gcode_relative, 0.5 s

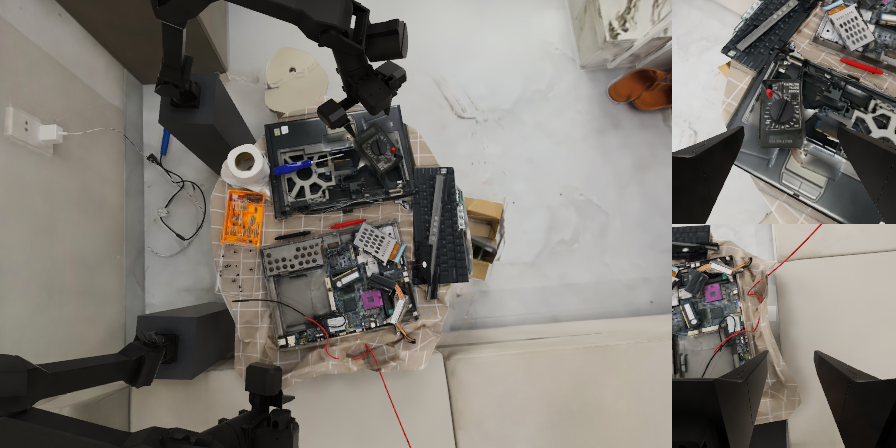R 314 -380 186, 50 0 -86, 0 -100 0, 41. L 459 194 130, 30 -40 -86, -80 -60 -1, 86. Camera 394 -145 849, 0 15 -99, 100 2 0

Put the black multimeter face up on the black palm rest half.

M2
